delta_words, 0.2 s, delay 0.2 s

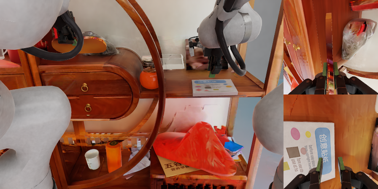R 287 279 851, 2 90 44, 6 -44 89, 31. L -257 113 788, 7 71 70, 7 -71 70, 10. Camera 343, -2 40 92, 100 5 0

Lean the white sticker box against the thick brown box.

R left 2 up 7 near 58 tipaway 6 tipright 1 open 35 L close 10
